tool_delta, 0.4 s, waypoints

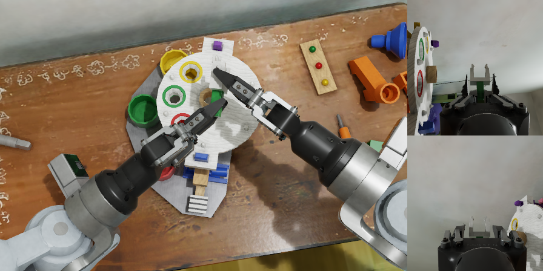R 14 614 221, -77 7 63, 20 97 14, 56. L 8 622 187, 77 -25 59, -21 -97 -13, 14. Camera 864, -2 97 23, 100 2 0

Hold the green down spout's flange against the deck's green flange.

R501501461498496496501 L498496506506481516486
